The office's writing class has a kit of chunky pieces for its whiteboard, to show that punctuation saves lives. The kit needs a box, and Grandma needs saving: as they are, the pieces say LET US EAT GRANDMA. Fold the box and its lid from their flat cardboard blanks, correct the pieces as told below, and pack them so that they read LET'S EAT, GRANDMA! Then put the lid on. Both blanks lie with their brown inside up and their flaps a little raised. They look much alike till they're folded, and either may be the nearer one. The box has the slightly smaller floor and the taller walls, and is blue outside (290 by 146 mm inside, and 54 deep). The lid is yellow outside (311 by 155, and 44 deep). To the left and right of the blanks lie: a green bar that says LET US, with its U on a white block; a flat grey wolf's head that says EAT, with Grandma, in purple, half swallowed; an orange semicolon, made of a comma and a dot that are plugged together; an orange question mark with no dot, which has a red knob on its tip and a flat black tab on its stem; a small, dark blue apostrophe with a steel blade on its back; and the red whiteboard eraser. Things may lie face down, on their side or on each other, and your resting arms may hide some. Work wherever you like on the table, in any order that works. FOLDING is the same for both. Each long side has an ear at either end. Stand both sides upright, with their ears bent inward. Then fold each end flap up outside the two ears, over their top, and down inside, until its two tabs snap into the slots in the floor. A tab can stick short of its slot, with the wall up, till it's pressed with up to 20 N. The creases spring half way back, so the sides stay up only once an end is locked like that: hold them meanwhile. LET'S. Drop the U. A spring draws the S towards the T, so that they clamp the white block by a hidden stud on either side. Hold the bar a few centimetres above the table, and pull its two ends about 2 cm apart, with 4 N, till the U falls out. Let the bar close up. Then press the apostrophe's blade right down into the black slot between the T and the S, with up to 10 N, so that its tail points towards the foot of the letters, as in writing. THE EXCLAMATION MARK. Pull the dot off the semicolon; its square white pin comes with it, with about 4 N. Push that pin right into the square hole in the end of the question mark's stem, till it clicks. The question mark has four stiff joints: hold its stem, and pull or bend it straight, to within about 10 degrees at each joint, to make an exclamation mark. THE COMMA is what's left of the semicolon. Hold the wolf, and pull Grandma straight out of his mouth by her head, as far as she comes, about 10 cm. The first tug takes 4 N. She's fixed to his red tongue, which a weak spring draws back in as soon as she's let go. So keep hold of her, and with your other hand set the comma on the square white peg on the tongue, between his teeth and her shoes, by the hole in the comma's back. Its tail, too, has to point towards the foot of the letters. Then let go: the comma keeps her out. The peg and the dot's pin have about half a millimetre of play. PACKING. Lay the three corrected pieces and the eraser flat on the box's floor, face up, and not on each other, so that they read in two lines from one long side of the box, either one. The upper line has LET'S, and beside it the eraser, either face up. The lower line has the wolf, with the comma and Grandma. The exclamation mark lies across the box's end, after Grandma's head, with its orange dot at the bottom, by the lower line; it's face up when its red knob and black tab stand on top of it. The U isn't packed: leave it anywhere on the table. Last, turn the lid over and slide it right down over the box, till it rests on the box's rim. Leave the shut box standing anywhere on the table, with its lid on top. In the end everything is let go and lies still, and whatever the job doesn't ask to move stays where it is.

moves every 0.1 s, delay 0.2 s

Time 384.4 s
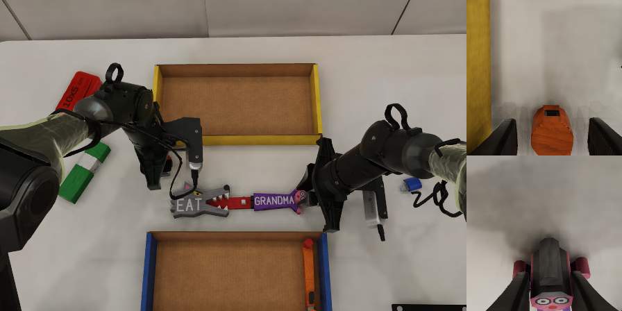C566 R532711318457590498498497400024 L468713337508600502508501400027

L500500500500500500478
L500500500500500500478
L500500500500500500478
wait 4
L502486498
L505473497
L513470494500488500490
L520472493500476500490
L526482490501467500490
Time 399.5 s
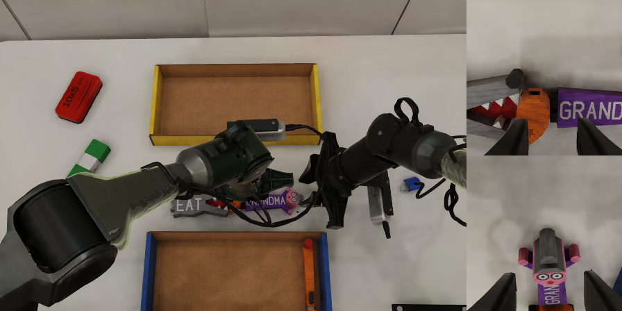C566 R533703318457590498498497400039 L505703318497600508600503504031

R507484502 L501488502
R506487502 L501489502
R506488502 L501489502
R506488502 L501489502
R506488502 L501489502
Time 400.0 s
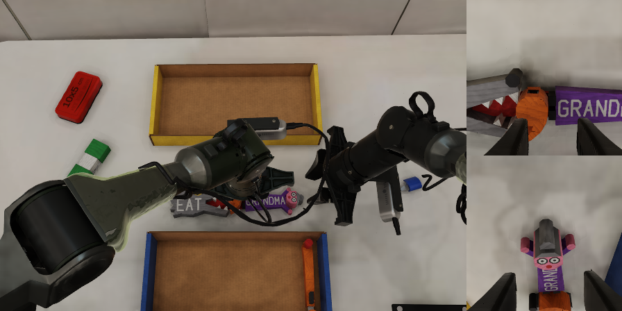C566 R535699318457590498498496400039 L505703318497600508600502504031

R505489502 L501489502
R504492502 L501491502
R503494502 L501494502
R502496502 L500497501
R501496502
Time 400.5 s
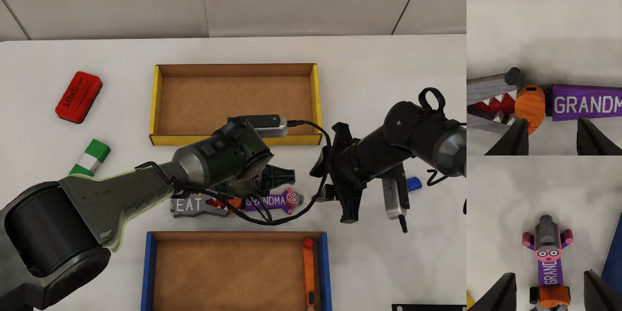C566 R536696318457590498498496400039 L506700318499600509600501503031

R501496502
R501496502
R501496502
R501497502
R501497502
R501499501
hold
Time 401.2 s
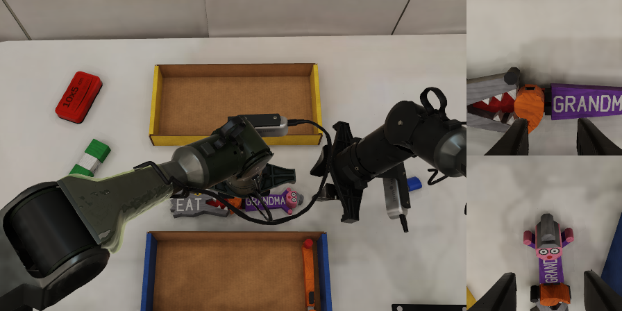C566 R536695318457590498498497400039 L506700318499600509600501503031

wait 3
R509498500507488496500 L495501500499512503505
R518497499513476493500 L491502500498525506505
R525497499517467490500 L488503500498535508508
R527498498517463488500 L486503500497538508506
R528499496516462487500 L486504500497539508508
R529499494515462486500 L484504500496540509506
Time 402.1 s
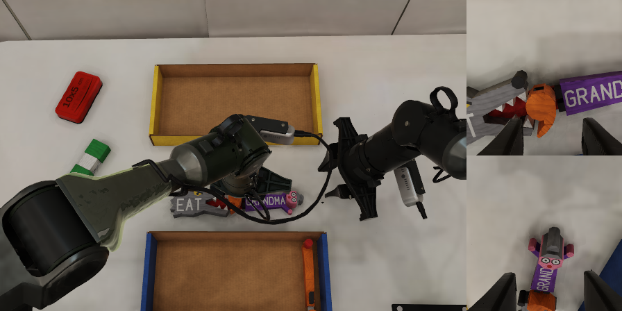C566 R543693319466594503532515406039 L503700318495600507594507466041

R530499494514462486500 L483505500495540509508
R530499495513462485500 L483505499494540509506
R530498496512462484500 L483505500494540508508
R531497497511462483500 L483506500494540508506
R531496498510461483500 L483506500493540508508
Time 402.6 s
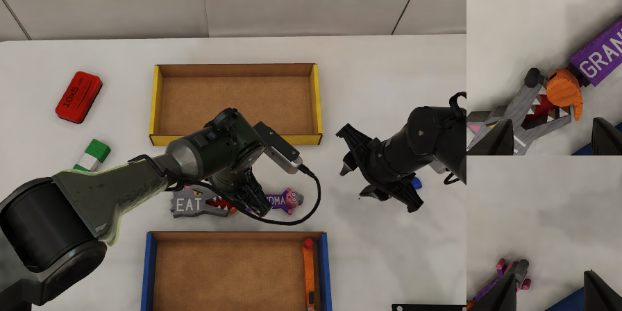C566 R554691318480598508573521435039 L498700317490599504565510425052

R532495498509461482500 L482506499493540508506
R532495498508461481500 L481506499492540508508
R532494499507462480500 L481507499491540508506
R522497499504474486500 L485507499493527506500
R511500498501486493500 L490507499496514504500
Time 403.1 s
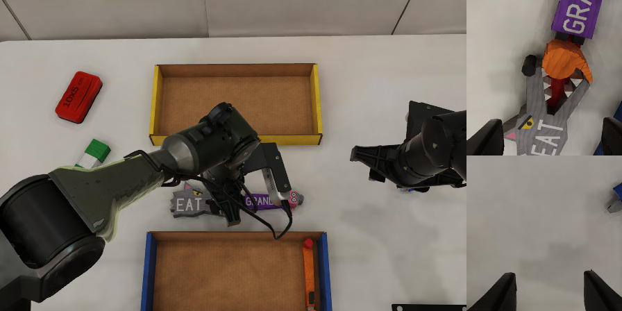C566 R567687319499599517599503488039 L493700317484599502510504401064

R504502497500494497500 L493506499498504503500
R501503497 L494506499499501503500
R501503497 L494506499499500503500
R500503497 L495507499499500503500
R500503497 L495506499
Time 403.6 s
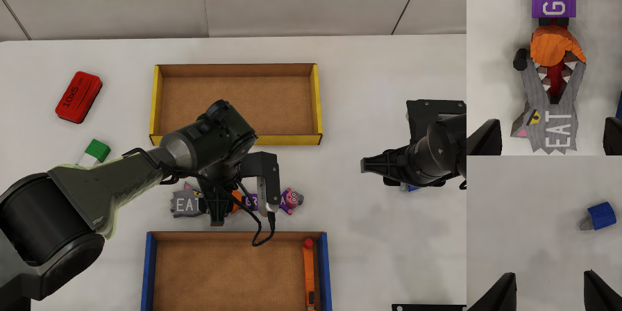C566 R569687319501598518600499496039 L492700317483599502503502400065

R500503497 L495506499
R500503497 L495506499
R500503498 L495506499
R500504497 L495506499
R500503498 L495506499
R500503498 L496506499
R499502499 L497504499
R499502499 L498503500
R499502499 L499501500
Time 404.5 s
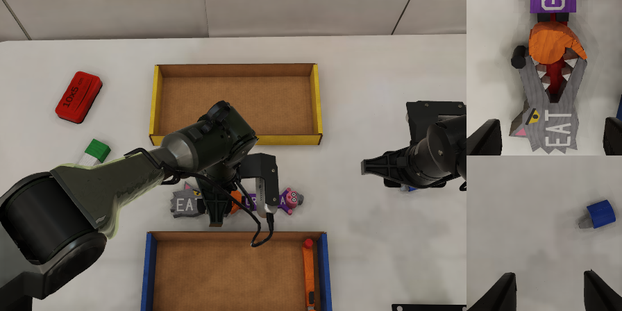C566 R569687318501598518600499496039 L491701317481598501502501400065

R500502499
R500502499
R499502499
R499502498
R500502499
R500502499
R500502499 L498511500
R499502499 L497520500
R499502499 L497523500500501499500
R499502499 L499522502
R499502499 L500517503
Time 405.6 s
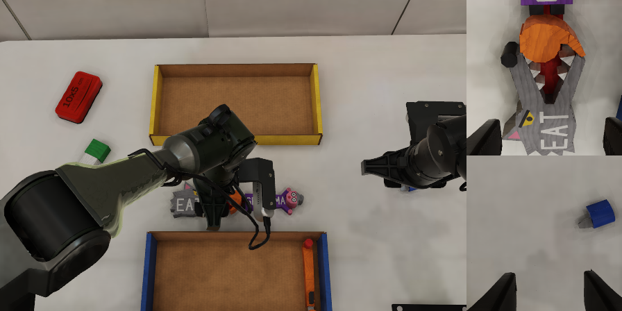C566 R569687318502598518600499496039 L489707316480598499502500400065

R500502499 L500514503
L500512502
L501511502
L501510502
L501508502
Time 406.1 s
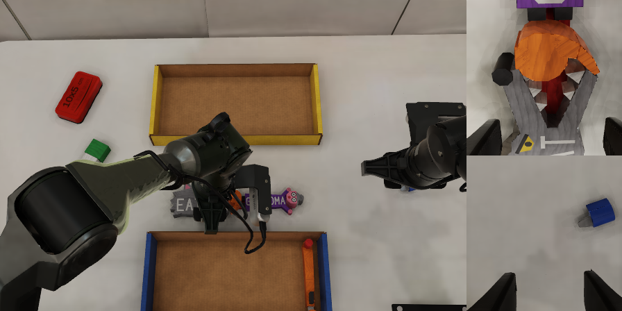C566 R569687318502598517600499496039 L488712316480598500502500400065

L501507502
L501508502
L501506502
L501504502
L502502502
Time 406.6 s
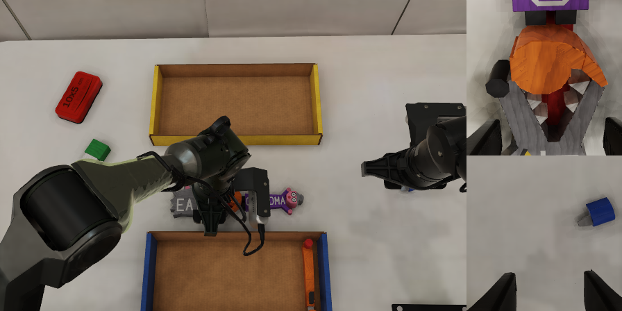C566 R569688318502598517600499497039 L488714316480598500501500400065

L502501502
L501501501
hold
hold
L501500501
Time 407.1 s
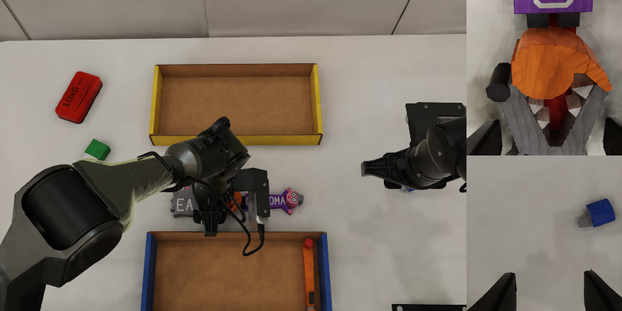C566 R569688318502598518600499497039 L488715317481598500501501400065

L501500502
L501500501501500499460
L501500501501500499460
L501500500500500500460
L501500500500500500460
L501500500500500500460
L501500500500500500460
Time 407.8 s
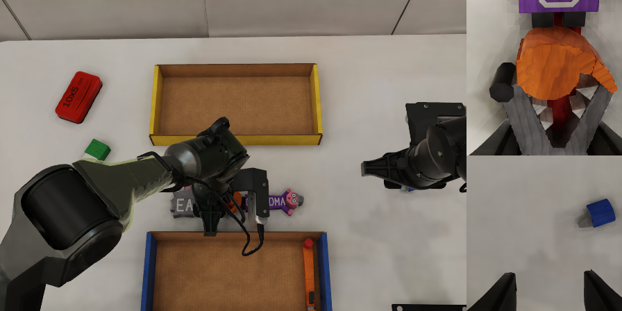C566 R569688318502598518600499497039 L488715317481598501501501400044

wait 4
L501487500
L501474500
L501462497
L503452496
L505446490
L506445483500501497490
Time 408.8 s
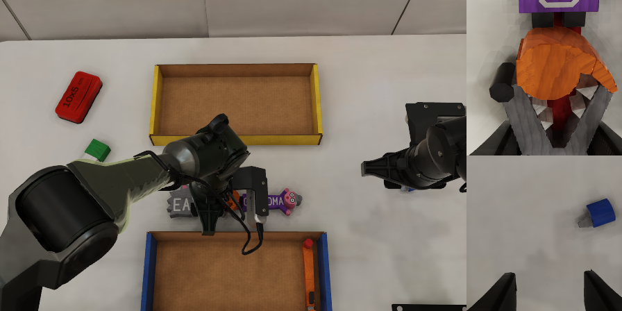C566 R569688318502598518600499497039 L487707316479598500502500400044

L507459470498501497490
L506473460497501497490
L505485460496500498490
L501491457496500498490
L500491456496499498490
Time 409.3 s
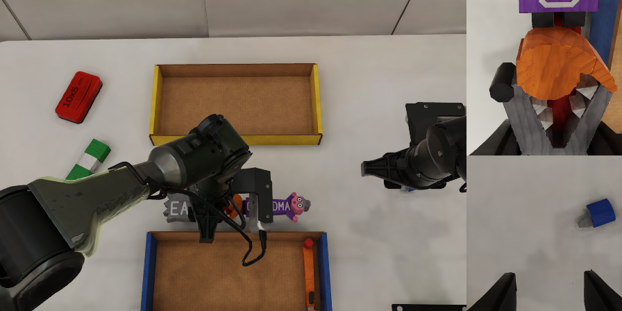C566 R569688318502598518600499497039 L488696304480598497499497400044

L500491460497499498490
L500492460497499497490
L499493462498499497490
L498493464498499497490
L499493474498499498490
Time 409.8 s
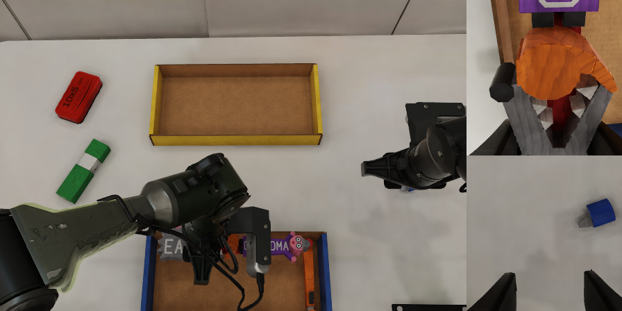C566 R569688318502598518600499497039 L486696288479598493498492400044

L499495479498499498490
L499497482
L499498483
L500497484499499497490
L501497487499499497490
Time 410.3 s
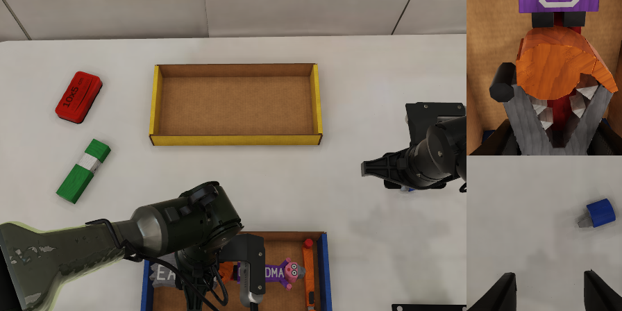C566 R569688318502598518600499497039 L484696281479597491498490400044

L501496488499499497490
L501496489
L501496488
L501496489
L502496492
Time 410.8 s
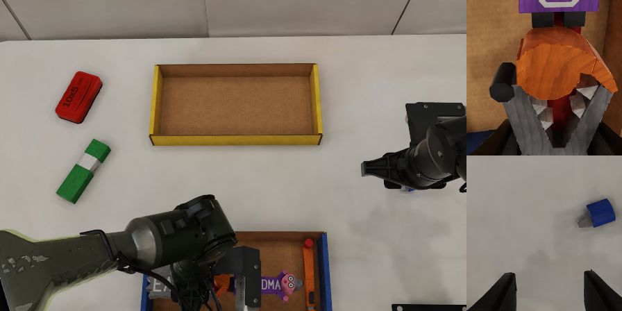C566 R569688318502598518600499497039 L483697277479597490498489401044

L503495495
L504495496
L504494496
L503494496
L503494497
L503495497
L503495497
L503495497
L503494497
L503494497
L503495497
